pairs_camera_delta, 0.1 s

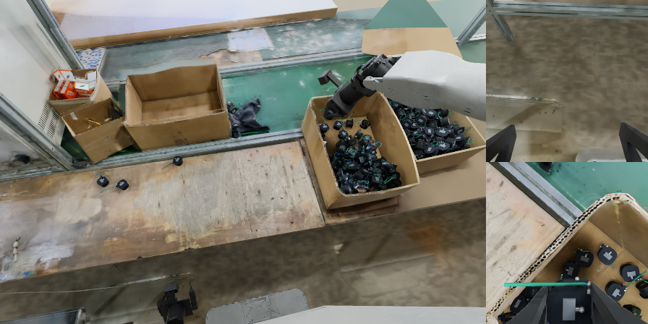R 291 -171 808, -29 29 91, 62 -67 41, 34. L -244 502 928, -14 -21 97, 98 -19 10, 89. Base. Head -12 58. Camera 837, -1 -51 -86

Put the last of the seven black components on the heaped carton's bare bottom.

R: position x=+26 y=-16 z=+3 rotation rx=-0.4 ry=+0.9 rz=-2.1 grip=-34 | L: position x=+0 y=+0 z=+0
